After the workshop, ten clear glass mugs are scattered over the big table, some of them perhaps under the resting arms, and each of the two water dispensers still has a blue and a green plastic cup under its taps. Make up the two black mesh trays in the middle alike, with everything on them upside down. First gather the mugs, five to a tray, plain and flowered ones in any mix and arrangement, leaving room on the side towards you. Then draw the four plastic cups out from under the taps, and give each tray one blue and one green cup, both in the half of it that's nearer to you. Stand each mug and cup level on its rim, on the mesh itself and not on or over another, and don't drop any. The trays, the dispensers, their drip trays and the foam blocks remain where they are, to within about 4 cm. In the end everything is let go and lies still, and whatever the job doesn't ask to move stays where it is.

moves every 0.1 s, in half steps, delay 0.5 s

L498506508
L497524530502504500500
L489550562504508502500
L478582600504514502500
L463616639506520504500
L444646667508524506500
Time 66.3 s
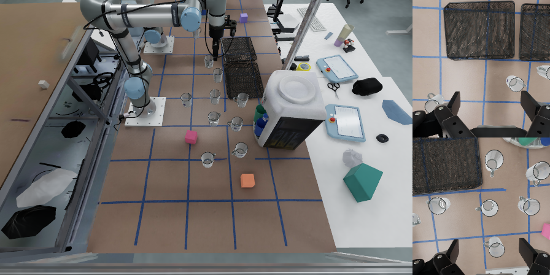C561 R511662468500600498493498400087 L521653598511599496505495400087

L418670686508528506500
L429638648506522506500
L409650648506524506500
L387660644504526508500
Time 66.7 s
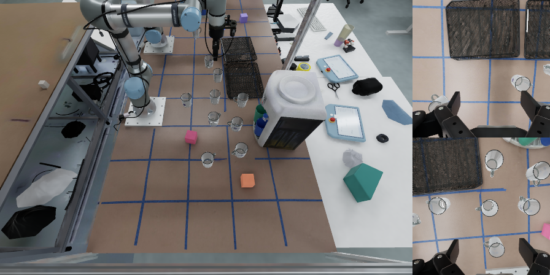C561 R511662468500600498493498400087 L520658604510599497502497400087

L363676647504530508500
L384642613504524506500
L372644603502524506500
L364642587502524506500
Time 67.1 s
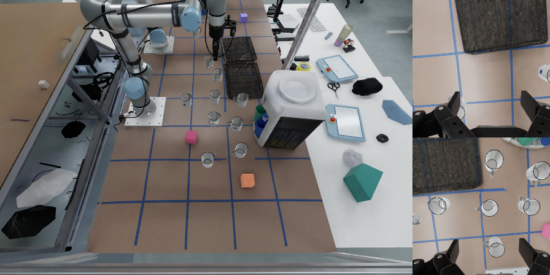C561 R511662468500600498493498400087 L512678626507600499491500400087

L358644575500524508500
L359638561500524508500
L375618545500520506500
L405588528500516504500
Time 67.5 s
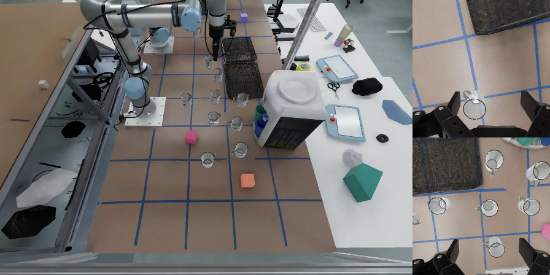C561 R511662468500600498493498400087 L499695641505600500481501402087

L436558515500510502500
L464534509500506502500
L480516504
L490508502
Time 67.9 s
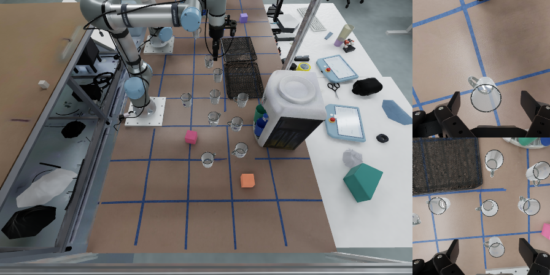C561 R511662468500600498493498400087 L483712650502600500472501404087

L496504500
hold
hold
hold
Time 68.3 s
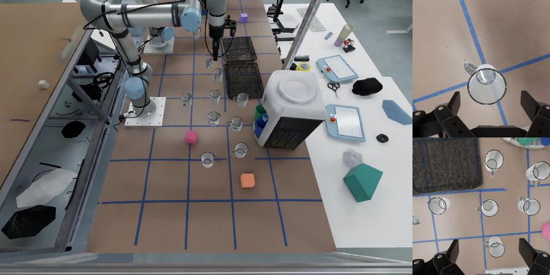C561 R511662468500600498493498400087 L474720653500600500467500406087

hold
R502502506504498496500 L500504502
R502506510508496492500 L500510502
R504510522518492484500 L500520504
R507514530523488475500 L500530506
R507516536529486469500 L502538506
R509518542531484465500 L502544506
R509518544531484463500 L500546504
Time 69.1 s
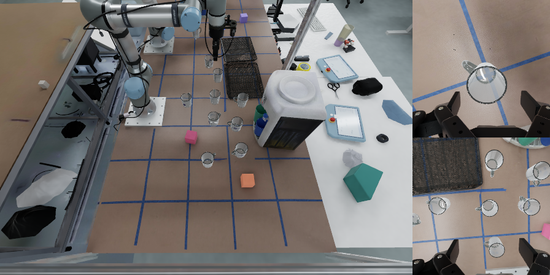C561 R511663468500600499493499400087 L473721653500600500466500406087

R509518544531484461500 L500546502
R509518544531484461500 L500546500
R509518544531484461500 L500546500
R509518544531484459500 L500544500
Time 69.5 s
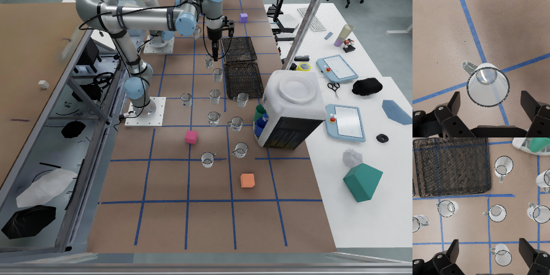C561 R512664471508599508498508400087 L473724654500600500466500406087

R509518544531484459500 L500540500
R507518544531484457500 L500534500
R507518544529486457500 L500530500
R507514540525488463500 L500522500500500500460
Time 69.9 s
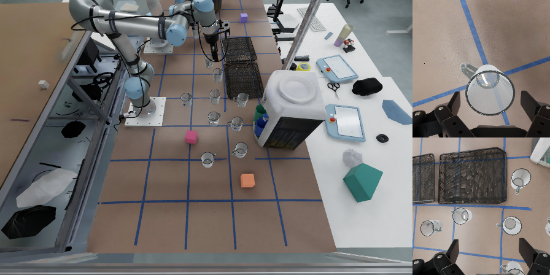C561 R513667477522595522506521402087 L473730654500600500466500406087

R505512534521490468500 L500516500500500500460
R505512534521490468500 L500510500500500500460
R505514536523490463500 L500506498
R507516540525488461500 L500504498500500500460
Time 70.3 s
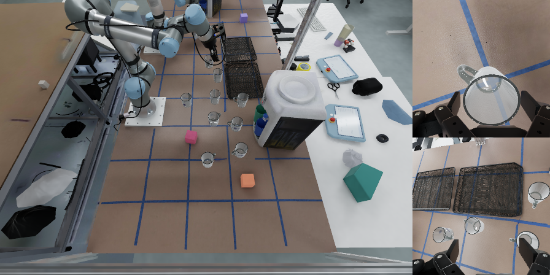C561 R514669482536586536517531407087 L473734654500600500466500406087

R507516542525488457500 L498502498498500500460
R507516542525488455500 L498490498498500500460
R505516544525490455500 L498478496
R505516544525490455500 L498466496
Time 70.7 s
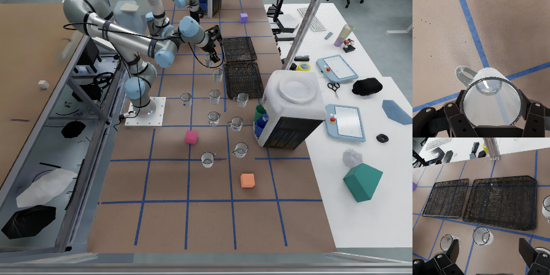C561 R515671486546576546526537411087 L474736654500600500466500406073

R503516542525492455500 L502458500
R501512534519492466500 L502464502
R501512532519494468500 L502464502
R501512530517494470500 L502466502
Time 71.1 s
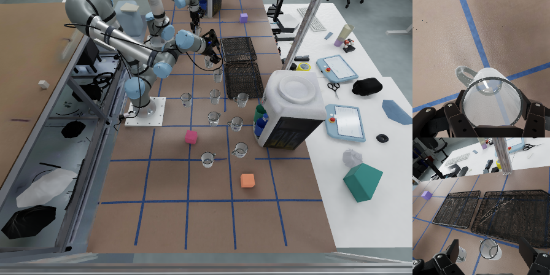C561 R517673491556562555537541417087 L473736654500600500466500406073

R501512526515496472500 L502468502
R501512526515496472500 L502468502
R501510526513496474500 L502468502
R501510524513496474500 L502470502
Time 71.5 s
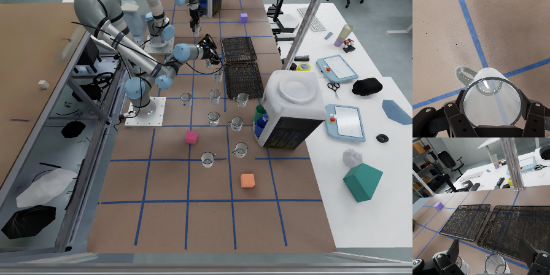C561 R518675496563545563548541422087 L473733654500600500466500406073

R501508524514496478500 L502472500
R500508522512498480500 L502474500
R498508520512498482500 L502476500
R500508518510498482500 L502478502
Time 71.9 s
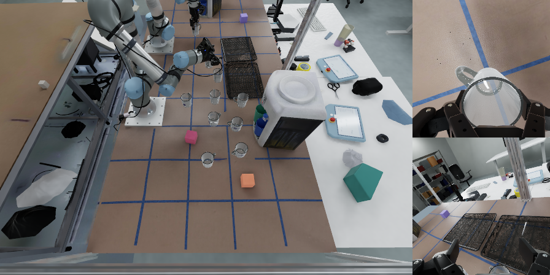C561 R518676499567533567554540426087 L473729654500600500466500406073

R500506516508498484500 L504480502
R500506516508498484500 L504482502
R500504514508498486500 L502484502
R500504512506498488500 L502486500
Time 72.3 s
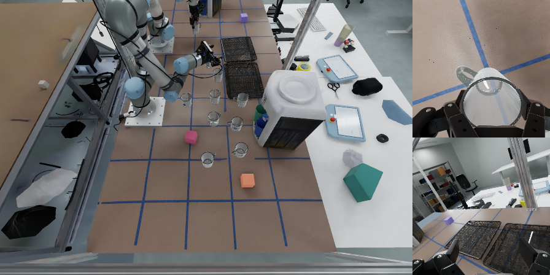C561 R518677502569523569559539429087 L473726654500600500466500406073

R500504510506500490500 L502486500
R500504510504500490500 L502488500
R500504508504500492500 L502488500
R502502508504500492500 L502488502
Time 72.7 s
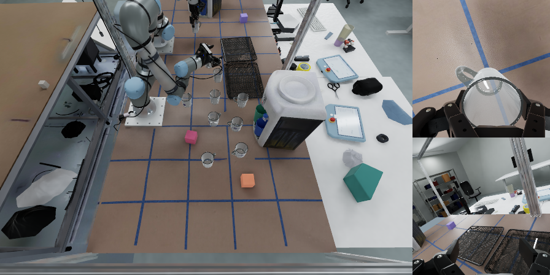C561 R518678504570515570562537430087 L473724654500600500466500406073

R502502508504500492500 L502488502
R502502508504500492500 L502488502
R502502508504500492500 L502488502
R500504508504500492500 L502490500
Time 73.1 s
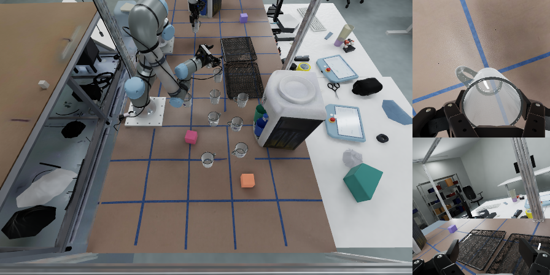C561 R518679505570510571564536431087 L473722654500600500466500406073

R500504508506500492500 L502490500
R500504508506498492500 L502490500
R500502508506498492500 L502488500
R500502508504498492500 L502490502
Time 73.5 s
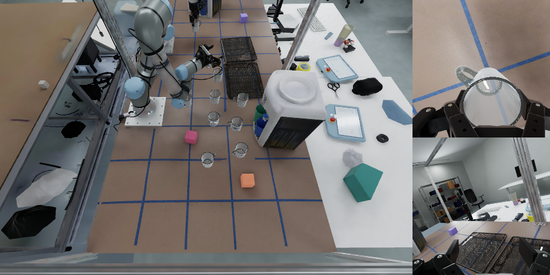C561 R519679506570507571565534432087 L473721654500600500466500406073

R500502506502500494500 L502492502
R500502504 L502494502
L502494502
L502496500
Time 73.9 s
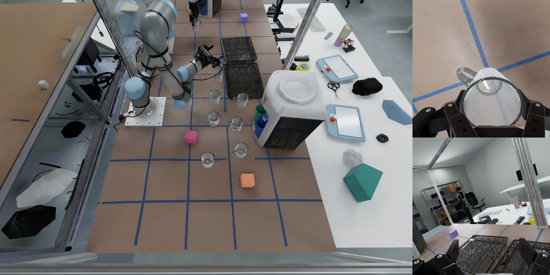C561 R519679507571503571566534433087 L473720654500600500466500406073

L502496500
hold
hold
L504498498
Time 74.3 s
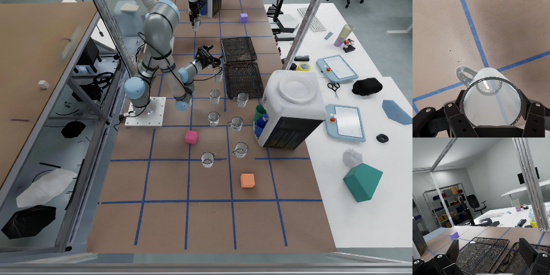C561 R519679507570500571567533433087 L473720654500600500466500406073

L512496492496502502490
L524492483490504504490
L537486471482508506490
L553480457474510509490
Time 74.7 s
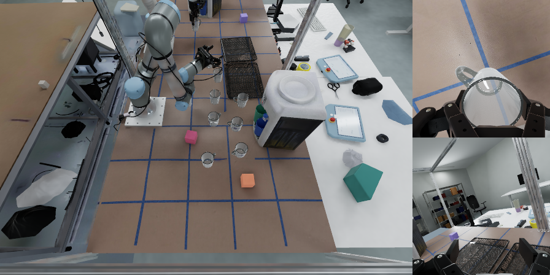C561 R519680508571500571567532433087 L473719654500600500466500406073

L569472441466514513490
L582464424460516515490
L594458408454516519490
L602450392450518523490
L609442374447518529490
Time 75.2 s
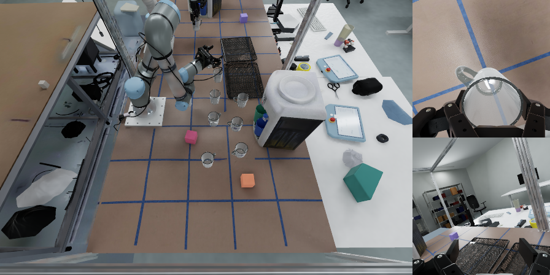C561 R519680508571500571567532433087 L476718652499600496465496406073

L613436358443518533490
L615430341441516539490
L614424327441514543490
L614420314441514547490
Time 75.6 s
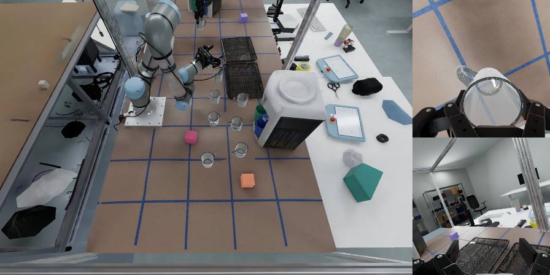C561 R519680508571500571567532433087 L485714644493598481460480411073

L610418302443512551490
L605418290445510555490
L599420282449508561490
L593424274453506563490
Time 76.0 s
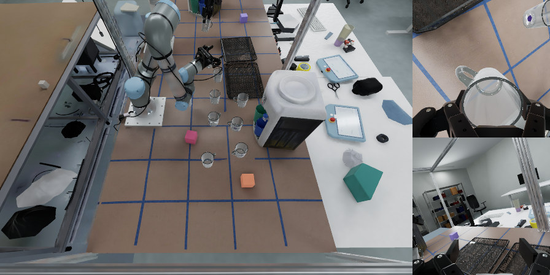C561 R519680508571500571567532433087 L499706628478589460458455422073

L585428270459504567490
L575434266463504567490
L565442267469502567490
L553450271475502567490
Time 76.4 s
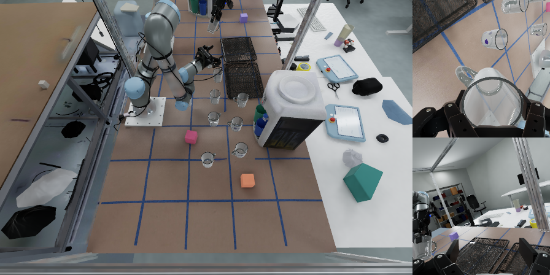C561 R519680508571500571567532433087 L512696605459571442466429438073

L543460275481500564490
L531470285487500562490
L522480295491500560490
L514488312495500556490
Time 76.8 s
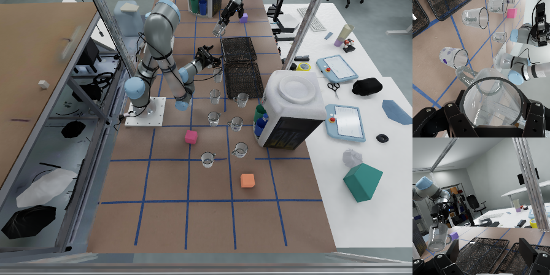C561 R519680508571500571567532433087 L523686578442546432486413453073

L506494328499500550490
L501500350501500544490
L495504372503500536490
L494506398503500530490
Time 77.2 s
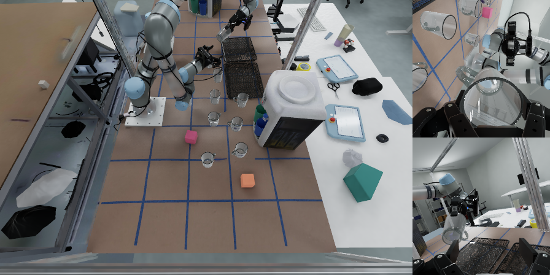C561 R519680508571500571567532433087 L529680551433522429510408461073

L494506426502500522490
L495506454502500514490
L497506474502500508490
L498506486
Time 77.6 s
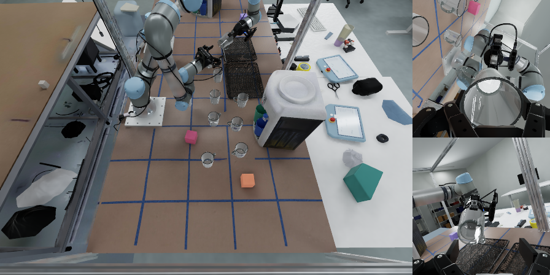C561 R519680508571500571567532433087 L531679530430507429529412463073

L498506494
L498504496
L500504498
L500504500
